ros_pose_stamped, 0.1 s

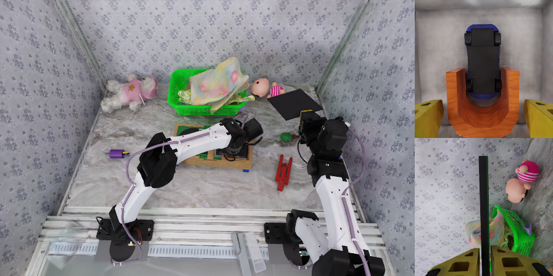R 333 -321 276, 98 3 -20, -19 -14 -97, 6. L 297 -88 77, 34 -3 -94, -10 -100 0, 67. Camera -171 -8 869, 56 2 -83, 3 -100 -1
right_pose: {position: {x: 0.3335, y: -0.3214, z: 0.2762}, orientation: {x: -0.591, y: 0.500, z: -0.471, w: 0.423}}
right_gripper: {position: 0.0058}
left_pose: {position: {x: 0.2970, y: -0.0883, z: 0.0766}, orientation: {x: 0.984, y: -0.047, z: 0.172, w: 0.006}}
left_gripper: {position: 0.0673}

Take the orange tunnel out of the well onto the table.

right_pose: {position: {x: 0.3336, y: -0.3214, z: 0.2760}, orientation: {x: -0.591, y: 0.500, z: -0.470, w: 0.423}}
right_gripper: {position: 0.0000}
left_pose: {position: {x: 0.3033, y: -0.0892, z: 0.0704}, orientation: {x: 0.984, y: -0.046, z: 0.170, w: 0.010}}
left_gripper: {position: 0.0678}
